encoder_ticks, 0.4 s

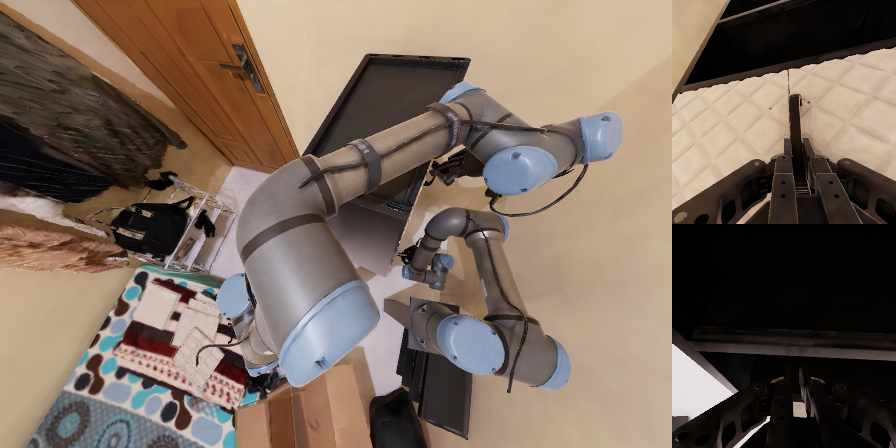R joints -93 -202 -97 36 131 -78, 335 -278 326, 14 65 -75, 98 -22 -1, 11. L joints -139 -125 -63 -93 124 66, 458 -212 1075, 31 48 -82, -87 50 -3, 13. Camera 71 -20 1598, 31 15 -94, 18 -98 -10
989,-251,949,2461,3536,1158,11,461,623,1335,987,3455,2795,13

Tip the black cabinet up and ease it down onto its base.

983,-243,956,2434,3544,1142,10,461,623,1335,986,3455,2795,0
